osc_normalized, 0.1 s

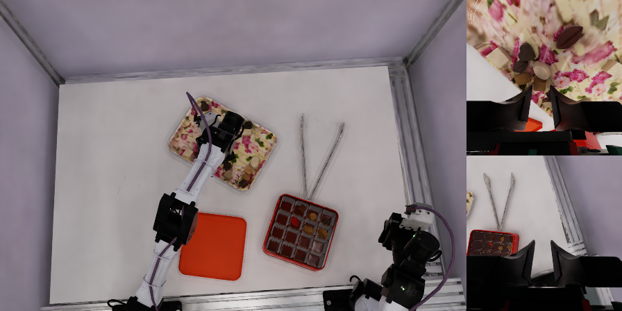R 191 -385 193, 78 -24 -58, -29 -96 0, 37. L 448 82 22, 24 18 -95, 36 -93 -9, 42. Camera 32 60 1455, 29 -2 -96, -7 -100 0

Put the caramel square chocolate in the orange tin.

[0.000, 0.000, 0.000, 0.000, 0.000, 0.000, 0.21, 0.000, 0.000, 0.000, 0.000, 0.000, 0.000, 0.11]
